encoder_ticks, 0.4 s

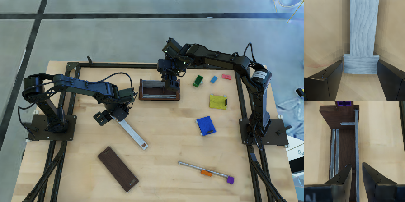R joints -31 116 93 -42 -15 -29, 224 -28 121, 0 48 -88, 100 0 0, 14. L joints 17 96 50 -44 0 62, 74 208 21, 0 0 -100, -71 71 0, 43. Camera -311 15 1023, 42 1 -91, 2 -100 0
1693,3370,3110,1571,1876,1714,14,2246,3139,2616,1550,2048,2755,43

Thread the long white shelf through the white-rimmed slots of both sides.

1693,3370,3109,1571,1876,1714,13,2244,3147,2611,1562,2047,2754,30
